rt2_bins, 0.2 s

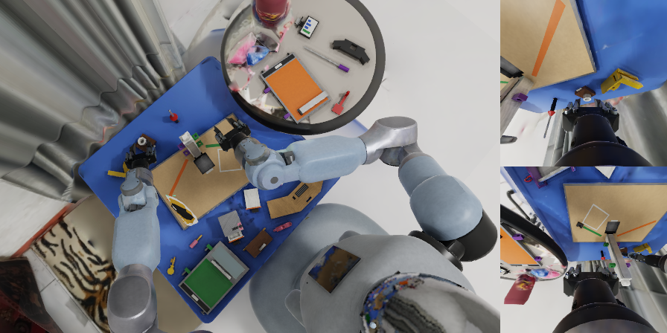R 532 -113 176, 69 -13 -71, 19 98 0, 39. L 711 93 33, 61 -37 -70, 52 85 0, 44. Camera 267 52 1304, 10 -11 -99, -73 -69 0

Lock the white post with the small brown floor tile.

0 128 128 128 128 128 128 159 130 126 125 128 128 129 156
